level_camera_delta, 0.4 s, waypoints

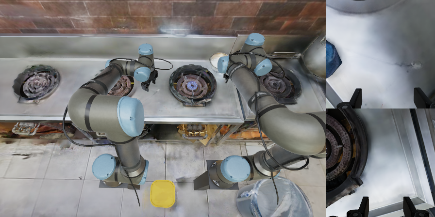R 413 829 643, 0 100 0, 95 0 -31, 49. L -88 911 672, 0 100 0, 56 0 83, 73. Camera 1051, 0 87 49, 100 0 0

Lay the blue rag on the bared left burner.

R500500500500500500499 L429503427500432500510
